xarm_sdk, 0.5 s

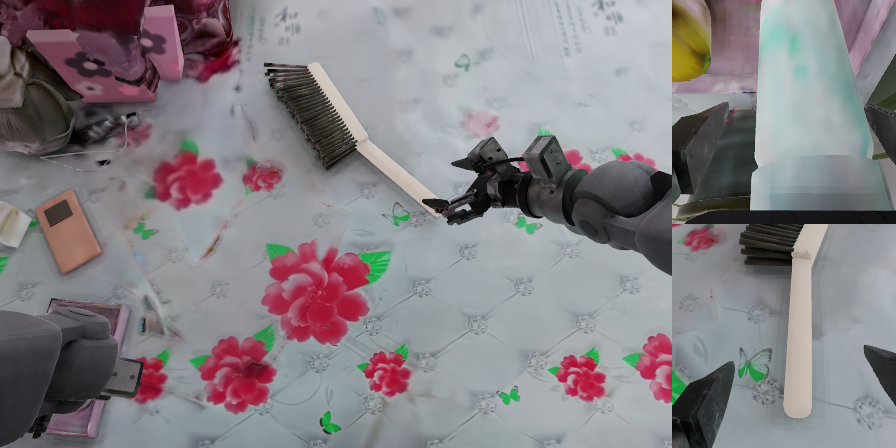R 591 -114 92, 46 62 -64, 80 -60 0, 88. L 256 479 95, 3 57 -82, -100 6 1, 87. Camera 154 2 855, 43 6 -90, 3 -100 -6
right.set_servo_cartesian([590.9, -114.2, 91.9, 179.9, -50.1, 53.5])
right.set_gripper_position(845)
left.set_servo_cartesian([255.9, 479.2, 95.0, 179.4, 34.8, -94.0])
left.set_gripper_position(840)

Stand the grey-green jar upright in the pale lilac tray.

right.set_servo_cartesian([591.0, -114.1, 92.0, 179.8, -50.1, 53.5])
right.set_gripper_position(848)
left.set_servo_cartesian([262.5, 425.7, 133.3, 179.6, 35.0, -94.1])
left.set_gripper_position(846)
